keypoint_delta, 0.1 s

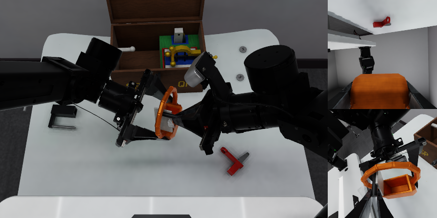R 27 463 198, -85 51 12, 37 43 82, 8. L 10 531 223, 89 35 -28, 32 -5 95, 72. Camera 691, 0 90 43, 100 0 0

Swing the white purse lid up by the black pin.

R499500497500499498496496491 L500501500496502492504502512
